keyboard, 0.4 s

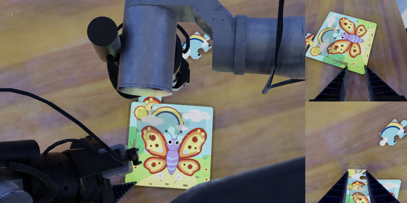R -1 859 212, 0 99 14, 100 0 -5, 38. L -40 871 58, 66 73 16, 26 -3 -96, 39. Camera 888, 0 98 20, 100 0 0

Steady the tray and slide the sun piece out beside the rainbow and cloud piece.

R> d4 f2 w40 x5
